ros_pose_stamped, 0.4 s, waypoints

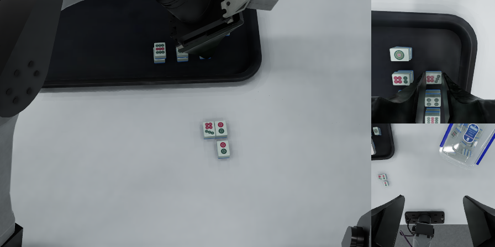R 271 -275 314, 49 0 -87, -1 -100 0, 87. L 348 -43 32, 5 -56 -83, -100 -9 0, 22. Camera -114 -1 717, 43 -1 -90, 0 -100 1
right_pose: {position: {x: 0.2711, y: -0.2752, z: 0.3137}, orientation: {x: 0.968, y: -0.004, z: 0.251, w: 0.001}}
right_gripper: {position: 0.0870}
left_pose: {position: {x: 0.3477, y: -0.0432, z: 0.0322}, orientation: {x: 0.704, y: -0.646, z: 0.218, w: 0.198}}
left_gripper: {position: 0.0223}

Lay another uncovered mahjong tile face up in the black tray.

right_pose: {position: {x: 0.2709, y: -0.2750, z: 0.3138}, orientation: {x: 0.968, y: -0.005, z: 0.251, w: 0.000}}
left_pose: {position: {x: 0.3478, y: -0.0412, z: 0.0292}, orientation: {x: 0.702, y: -0.648, z: 0.216, w: 0.202}}
left_gripper: {position: 0.0116}
